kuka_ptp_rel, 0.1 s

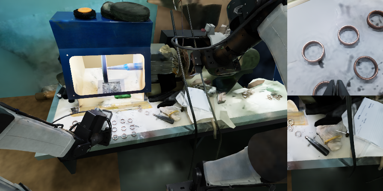R joints -12 77 99 -84 -7 -11, 277 -288 323, 48 2 -88, 1 -100 -1, 98. L joints -39 90 23 20 -12 -12, 281 69 17, 65 -26 -72, -38 -93 0, 3. Camera -84 -3 569, 72 -17 -68, -16 -98 8

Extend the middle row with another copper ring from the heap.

L: PTP_REL {A1 -0.09, A2 0.26, A3 0.02, A4 -0.13, A5 -0.23, A6 0.04}
L: GRIP(0.0)
